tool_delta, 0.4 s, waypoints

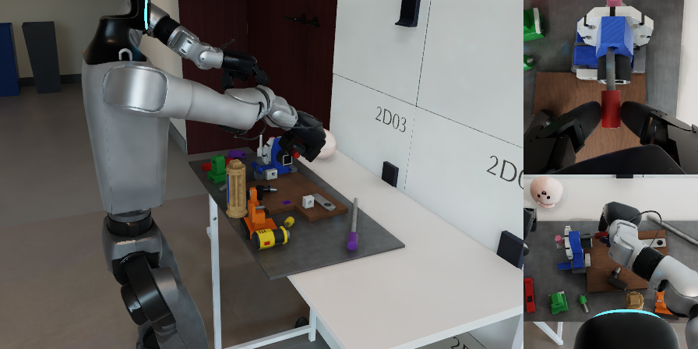R 82 420 1082, -28 88 38, 88 7 47, 15, tips -14 74 125, -14 99 123, -50 44 58. L -33 314 1206, 17 99 2, 98 -17 12, 35, tips 10 61 124, 12 104 130, 46 41 54. Camera 514, 0 40 92, 100 -1 0

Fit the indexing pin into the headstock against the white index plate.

R503502502500500500485i500500500m500500500 L500500500500500500505t500501500i500500500
